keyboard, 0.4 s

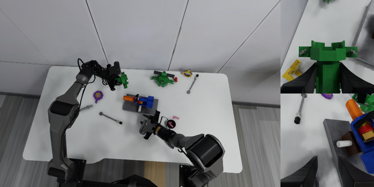R 16 905 215, -56 60 57, 41 -39 82, 37. L -134 873 443, 49 86 10, 21 0 -98, 38. Camera 958, -1 92 38, 100 1 0

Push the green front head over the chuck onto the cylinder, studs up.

L> a4 f7 s75 k1 e17 j5 x38
